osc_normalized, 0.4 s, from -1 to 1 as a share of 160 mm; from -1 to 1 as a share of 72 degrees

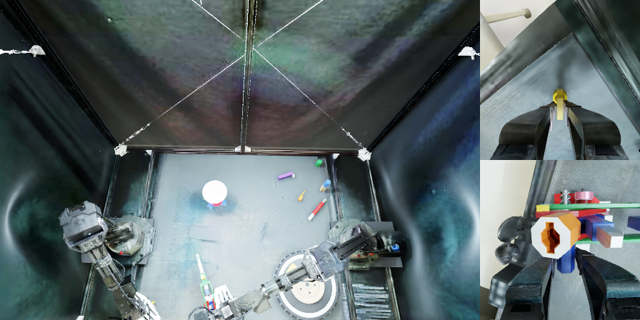R -254 65 66, -9 23 -97, 94 35 0, 20. L -241 340 32, 0 0 -100, 61 79 0, 6. Camera -213 27 1238, 44 -1 -90, 1 -100 2

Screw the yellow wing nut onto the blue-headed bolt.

[0.022, -0.063, -0.021, 0.139, 0.049, -0.002, 0.77, 0.021, -0.179, 0.068, -0.106, -0.039, 0.341, 1.00]
